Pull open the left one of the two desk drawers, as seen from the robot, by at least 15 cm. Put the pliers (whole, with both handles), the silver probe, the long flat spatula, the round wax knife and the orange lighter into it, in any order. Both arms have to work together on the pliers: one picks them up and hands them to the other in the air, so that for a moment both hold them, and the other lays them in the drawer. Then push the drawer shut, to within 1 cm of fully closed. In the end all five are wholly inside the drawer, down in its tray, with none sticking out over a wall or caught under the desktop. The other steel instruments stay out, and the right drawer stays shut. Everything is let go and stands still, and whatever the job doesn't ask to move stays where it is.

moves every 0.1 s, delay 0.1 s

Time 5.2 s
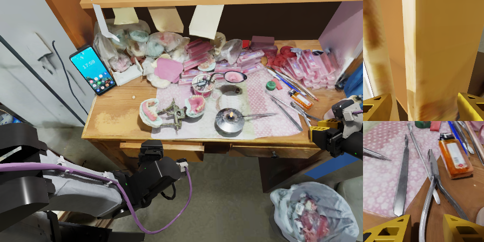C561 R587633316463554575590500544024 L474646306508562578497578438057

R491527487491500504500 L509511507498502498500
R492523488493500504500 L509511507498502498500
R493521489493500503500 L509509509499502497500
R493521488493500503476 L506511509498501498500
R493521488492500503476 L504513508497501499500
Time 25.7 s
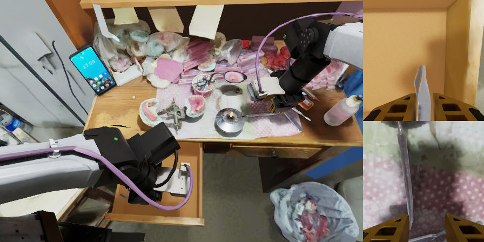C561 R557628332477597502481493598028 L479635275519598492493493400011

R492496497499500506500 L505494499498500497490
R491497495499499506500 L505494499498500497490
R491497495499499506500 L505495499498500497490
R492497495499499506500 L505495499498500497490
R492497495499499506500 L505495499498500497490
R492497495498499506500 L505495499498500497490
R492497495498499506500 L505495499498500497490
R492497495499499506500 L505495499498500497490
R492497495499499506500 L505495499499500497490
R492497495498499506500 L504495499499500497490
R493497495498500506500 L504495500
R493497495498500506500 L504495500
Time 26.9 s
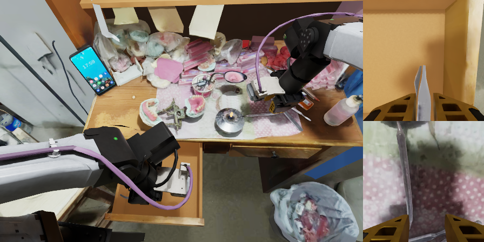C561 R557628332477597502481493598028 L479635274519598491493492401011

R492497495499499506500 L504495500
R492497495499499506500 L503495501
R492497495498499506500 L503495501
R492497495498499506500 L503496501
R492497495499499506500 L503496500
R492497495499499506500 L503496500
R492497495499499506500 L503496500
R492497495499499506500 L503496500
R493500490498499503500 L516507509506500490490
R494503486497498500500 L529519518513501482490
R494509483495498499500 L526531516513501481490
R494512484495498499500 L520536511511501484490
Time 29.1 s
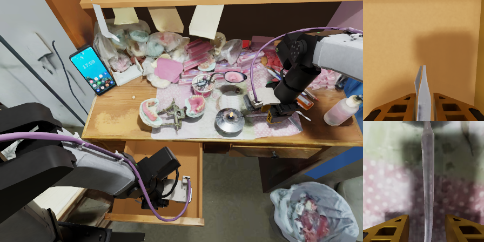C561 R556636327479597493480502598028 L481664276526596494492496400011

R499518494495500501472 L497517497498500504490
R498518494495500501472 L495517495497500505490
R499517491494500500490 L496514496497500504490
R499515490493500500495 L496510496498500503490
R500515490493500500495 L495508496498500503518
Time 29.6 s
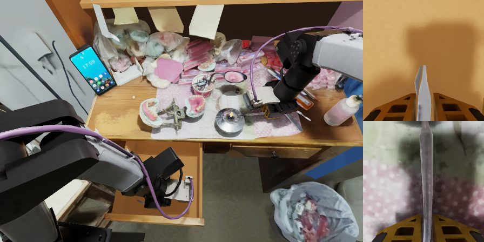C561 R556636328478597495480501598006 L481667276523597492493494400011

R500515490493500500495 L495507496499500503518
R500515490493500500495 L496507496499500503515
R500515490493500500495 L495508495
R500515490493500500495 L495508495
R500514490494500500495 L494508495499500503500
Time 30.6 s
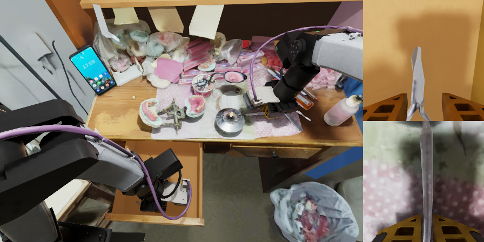C561 R556636328478597494480501598006 L475665272514598486493487401028

R498444506515500503495 L489445489494498504500
R498447506514500502495 L486449498500498507500
R498457503511500502495 L480454505504497511500
R498472500507500502495 L481460508514496512500
R499480499504500502495 L484463510522495512500
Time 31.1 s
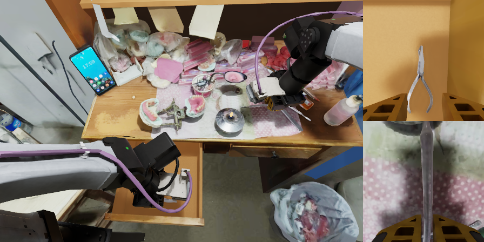C561 R556627330478597503480492598006 L478642276518598493494494400028

R499482499504500501495 L476476486527494511472
R499484498503500501495 L471487464530494509472
R499484498504500501495 L467496452530494502490
R499484499504500501495 L466501455531494496500
R499484499503500501495 L479508475535489498500
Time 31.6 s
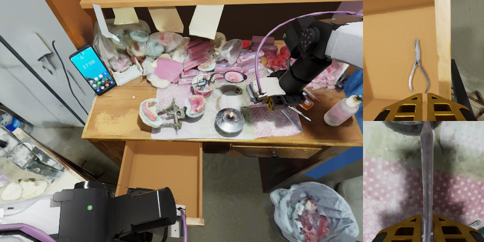C561 R556627330478597503480493598006 L473633257521595522485526405000

R499483499504500501495 L491515491539484501500
R499483499504500501495 L491535500540480507500
R499483499504500501495 L491547498540481508500
R499483499504500501495 L496529501529485500500
R499483499504500501495 L502510505519490492500
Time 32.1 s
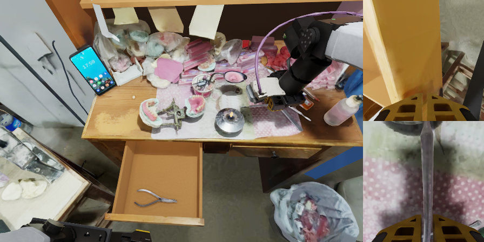C561 R556627330478597503480493598006 L468650248502580560483559421000

R499484499504500501495 L504494510511493489500
R499485500503500501495 L503493511509496492500
R499490500 L501496509506498495500
R499496499 L501498507504499496500
R499496499 L501498507504499496500
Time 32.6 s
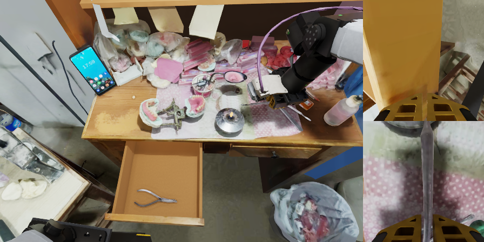C561 R556623330477597506480490597006 L469650248503579562492562422000

R499496499 L500498507504499497500
R499496499 L499498508505499497500
R499496499 L498497508505499498500
R499496499 L499497508505499498500
R499496499 L498497508505499498500
R499496500 L498497508505500498500
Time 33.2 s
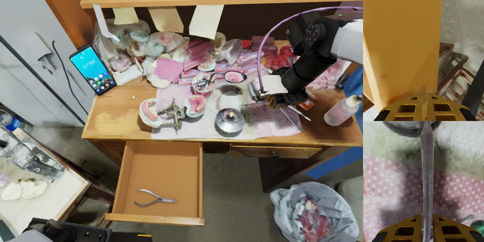C561 R556623329477597505480490597006 L469650248504579561492562422000

R499497501 L498497508505499498500
R499496501 L498497508505499498500
R499496501 L498497508505499498500
R499496501 L498497508505499498500
R499496501 L498497508505499498500
R499496501 L498497508505500498500
R499496501 L498498507505500498500
R499497501 L497498506504500499500
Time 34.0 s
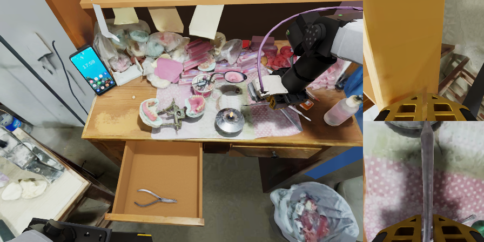C561 R556623329477597505480490597006 L469649248505578563494563423000

R499498501 L497499505503500500500
R499499501 L497499505
L497499504
L497499504
R478490501510504496495 L497499504
R457481502519508491495 L497499504
R433479492521511492495 L497499504
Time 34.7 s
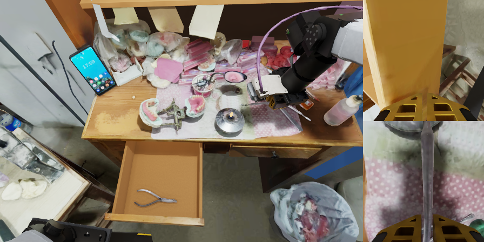C561 R551621327481598509480487597006 L470649249505577563495563423000

R421480489521513496495 L497500504
R423491486518516501495 L496500504
R427499485516519504495 L496500503
R428506485514520507495 L497500502
R425508485514521510495 L498500502
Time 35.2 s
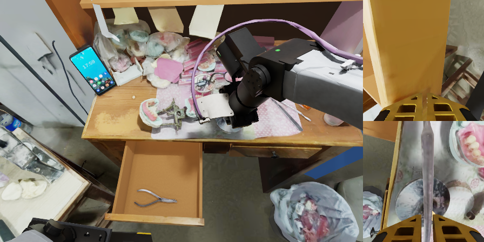C561 R517617314484595526484471594006 L469649249506576564495564424000

R426515485513522511495 L498500502
R428523484510524512495 L498500501
R437543485504524509495 L498500501
R446564486498524505495 L498500501
R464580497496519498495 L498500501
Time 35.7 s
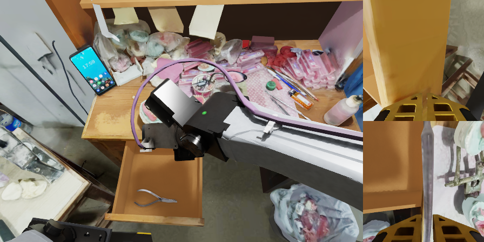C561 R489625301481592533502467594006 L469649249506576564495564424000

R474582508497514494495 L498500501
R482581517498509492495 L498500501
R485583519499507491495 L498500501
R492574512498504492495 L498500501
R498566505496502492495 L498500501
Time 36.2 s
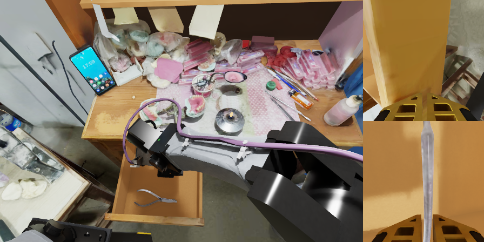C561 R483655300495597524507477597006 L469649249506576564495565424000

R501548504498501494495 L498501501
R498536505500501497495 L498501501
R500531505500502497495 L498501501
R502531506500502497495 L498501501
R503529506500502497514 L498501501
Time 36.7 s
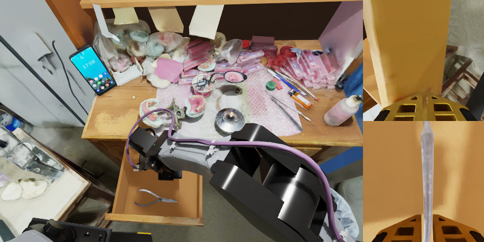C561 R482664300499598521506479598006 L469649249506576564495565424000

R503525504500502498513 L498500501
R503522504501502498510
R502520504
R503520504
R503520504
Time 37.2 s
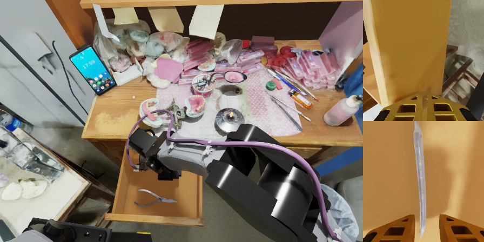C561 R483666300500598520506480598018 L469649250506576564495565424000

R503520504
R503520504
R504520503
R505518502
R504511503
R503507503
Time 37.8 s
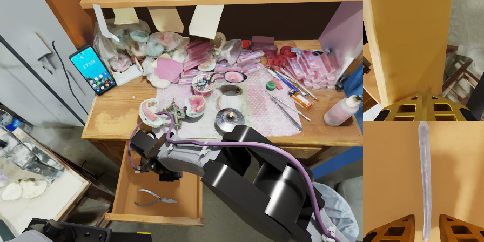C561 R483669300501598519506481598018 L469649250506576564495565424000

R503507504
R503507503
R503507504
R503507503
R503507504
R503507504
R503507504
R503507503
R503507503
R503507503
R503507503
R505477492499499502500
R508446480497498504500
R512421479497500507500
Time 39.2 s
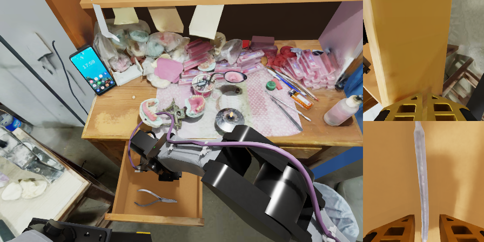C561 R485668298501598520506480598018 L469649250505576565495565424000

R506397487499502512500
R508394496501506515500
R520406496499507513500
R547432500494512508511
R564450504491516504511
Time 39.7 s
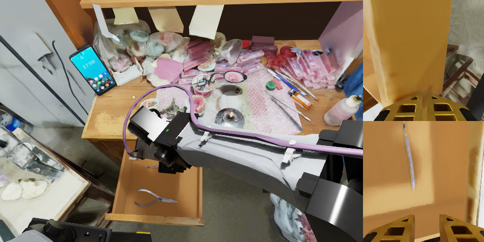C561 R488632300486596525516477596022 L469649250505576565495565424000

R576464508489520502506
R579470509489522501500
R578477507488523501500
R577482506487524502500
R575485509487526503500
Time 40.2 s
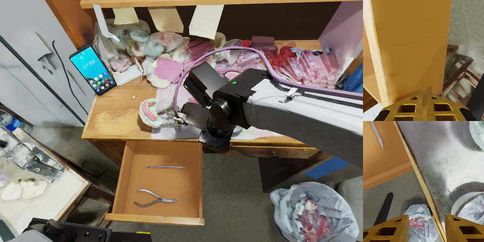C561 R520624310493598519547487587028 L469649250505576565495565424000

R574487512488527504500
R573485518491527505500
R571483524495527505500
R570483526498526505500
R570489522499524504500
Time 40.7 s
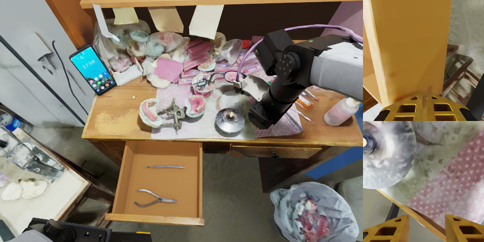C561 R553621322497599515579493562028 L469649250505576565495565424000

R562499513496520504500
R553505509495517504500
R531514506494509502500
R514521503493502500500
R501515500495499501500
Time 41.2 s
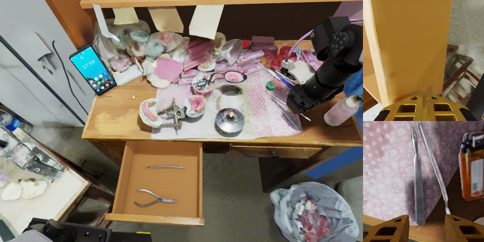C561 R576626328500599511591495541028 L469649250505576565495565424000

R497505500497498501500
R496495501
R495492502501497501500
R494492500501497501500
R493492499501497501500
R494493499501497501500
R494492498501497501500
R494493498500497501500
R494493498500497501500
R494493498500497501500
R494492498500497501500
R494492498501497501500
R494492499501497501500
R494492499501497501500
R494493498500497501500
R494493498500497501500
R494492498500497501500
R494492499501497501500
R492494496500497501500
R490495493500496500500
R490501490498496500500
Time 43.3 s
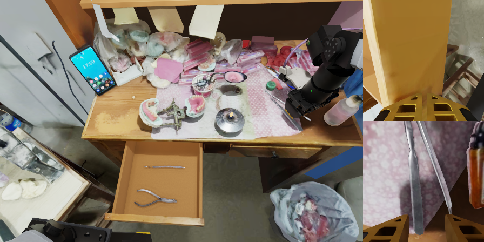C561 R576630327500600508591497542028 L469649250505576565494565424000

R491507487496496500500
R494509488495497500500
R496511490495498500500
R496513490494498500500
R497516489493498500500
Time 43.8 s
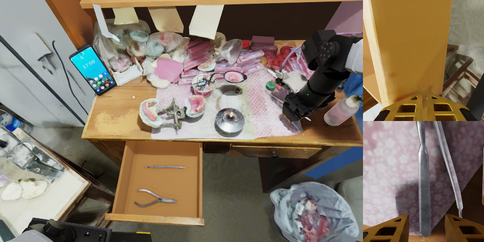C561 R575633325500600505590498543028 L469649250505576565494565424000

R498515490493499500500
R499514492494499500500
R500513492494499500500
R500514491494500500500
R499517491493499500500
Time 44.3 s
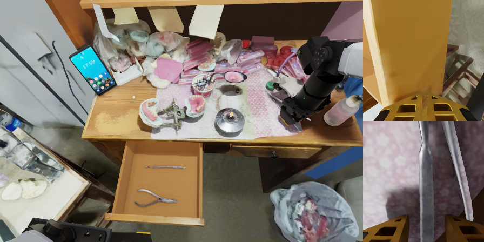C561 R575636324500600501590499543028 L469649250505576565494565424000

R498521490492499500500
R498521490492499500500
R498520489492499500500
R498520489493499500500
R498520489493499500500
R498520489493499500472
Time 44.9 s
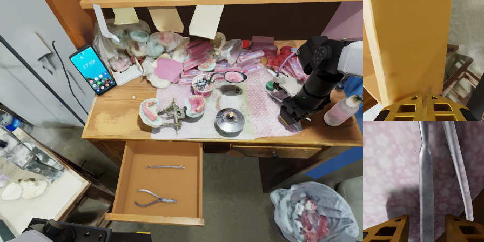C561 R575636324500600500590500543028 L469649250505576565494565424000

R498520489493499500472
R499520488493499500490
R499520488493499500490
R499520488493499500490
R498519488493499500490
R498518488493499500490
R498518488493499500490
R498518488493499500490
R498507491497499500490
R498496493500499500490
R499485495503499500490
R498474498507499500490
R498459502511499500490
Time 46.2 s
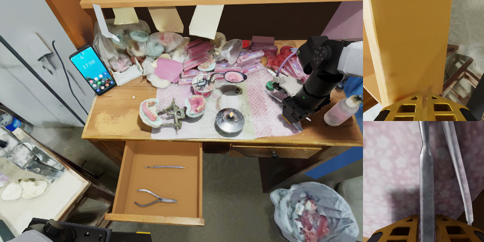C561 R575636325500600501590500543011 L469649250505576565494565424000

R498445507515499500490
R498450506514499500490
R498463503510499500490
R498478500505499500490
R498486497
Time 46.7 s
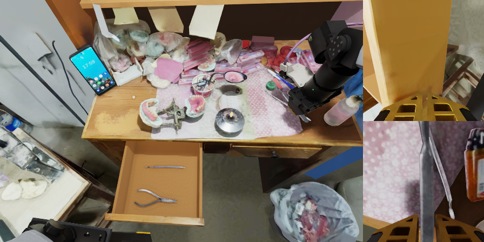C561 R575626327500599512590495543011 L469649250505576565494565424000

R498488497
R498489497
R498489497
R498489497
R498489497
R498489497
R498489497
R498489497
R498489497
R499489497
R499490498
R499492498
R499496498
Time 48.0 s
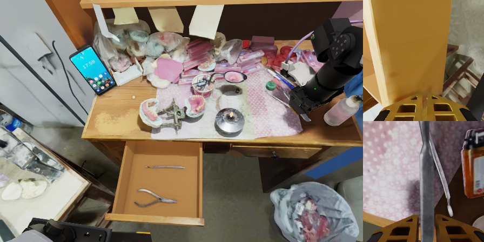C561 R575624327500599514590494542011 L469649250505576565494565424000

R500498498
R500497498
R500497498
R499497498
R499497498
R500497498
R500497498
R500497498
R499497498
R478486497507491498490
R456474495514483495490
R434469489517476496490
R423468488518472498490
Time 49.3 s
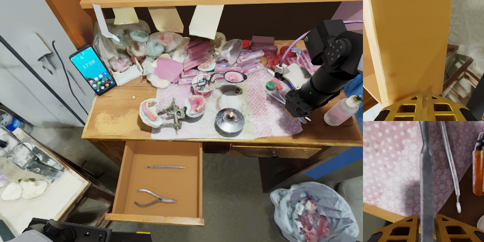C561 R564619323501598521584487553011 L469649250505576565494565424000

R424480486514472499490
R426491483510473499490
R425499482508472499490
R423500480508472500490
R420497483509473501490
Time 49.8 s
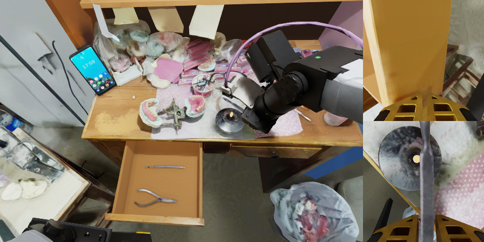C561 R532615312491595531558480579011 L469649250505576565494565424000

R418495485510474502490
R419502486509475501490
R420511488507476501490
R423528489504478498490
R428541487501480495490
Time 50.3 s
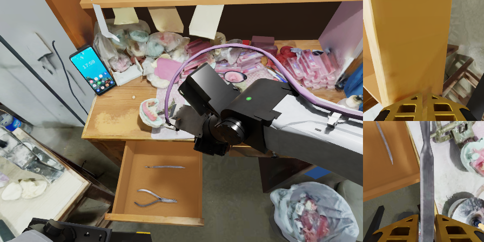C561 R501617301480593532528475592011 L469649250505576565494565424000

R440553489499483493490
R450561492497486492490
R467569500496491490490
R477575506494495489490
R484578508494497489490
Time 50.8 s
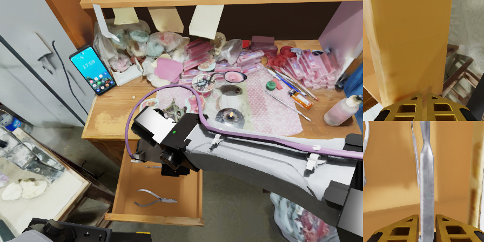C561 R486640296487597521510480597011 L469649250505576565494565424000

R488579508494498489490
R492567501493498491490
R496555496492499493490
R497538495494499496490
R496529495495499497490
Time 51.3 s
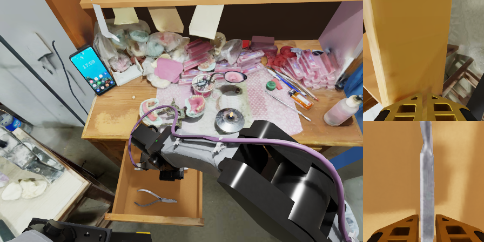C561 R484663297499599513509487599011 L469649250505576565494565424000

R497526497496499498490
R498527498496499498490
R500525496496499497514
R500521497496499498513
R499517497497499499511
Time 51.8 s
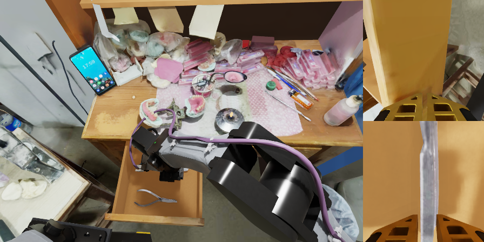C561 R484666297500599512508488599023 L469649250505576565494565424000

R499516497497499499500
R499516497497499499500
R499516497497499499500
R500516497497499499500
R500516497497499499500
R501515496496499498500
R502515494496499498500
R501515495496499498500
R501515495497499499500
R501515496497499499500
R501515496497499498500
R502515495496499498500
R502515495496500498500
R501515495496499499500
R501515495496499499500
R501515495497499498500
R501515495497499498500
R501515496497499498500
R501515495496499499500
R501515495496499499500
R506479491499499500500
R512443486502499502500
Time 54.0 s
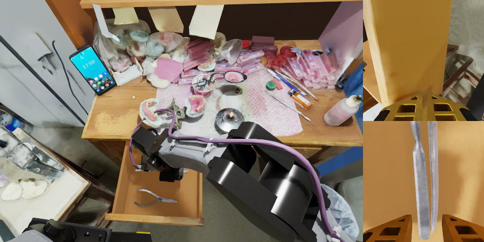C561 R484667297500599512508488599023 L469649250505576565494565424000

R513417486504497505500
R505400491506495509500
R513410501506497509500
R532433503503500504500
R556458508498505498525
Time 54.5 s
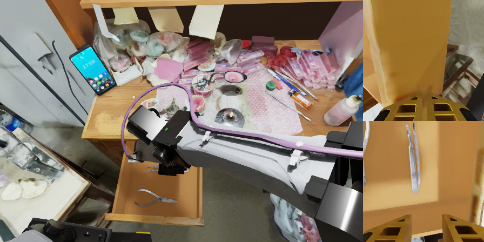C561 R487630296486596523509478597023 L469649250505576565494565424000

R570469517496509495525
R578476523495513495513
R578479522495514495500
R576485523494514496500
R574489525493515496500
